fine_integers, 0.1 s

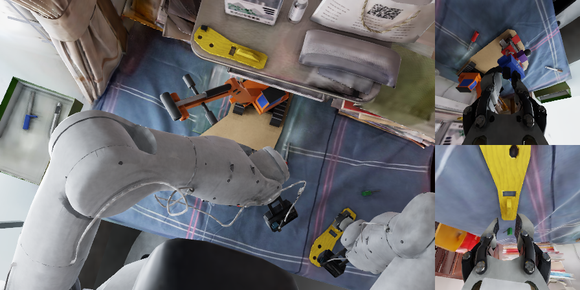R 279 -351 44, 17 -8 -98, 45 89 0, 34. L 300 -40 220, 0 1 -100, -76 65 0, 18. Camera 218 8 1192, 16 4 -99, 27 -96 0
27857,-35109,4397,6796,28811,-601,3398,29982,-4035,21956,-13122,28480,75,1770

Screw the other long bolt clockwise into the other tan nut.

27853,-35113,4401,6811,28810,-607,3438,29796,-4047,21858,-6452,30766,85,1562
